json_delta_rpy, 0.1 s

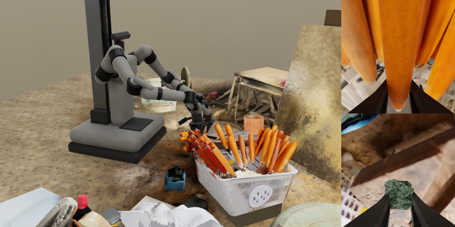R 528 -135 235, 18 -5 -98, 9 100 -3, 24. L 482 213 114, -8 0 -100, -99 7 8, 25. Camera 897 -1664 941, -31 89 -34, 94 33 0

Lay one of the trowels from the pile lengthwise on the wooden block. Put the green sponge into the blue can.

{"right": {"position": {"x": -0.5, "y": 0.1, "z": 0.1}, "grip": 0.22}, "left": {"position": {"x": 0.2, "y": 0.6, "z": -0.4}, "grip": 0.00}}
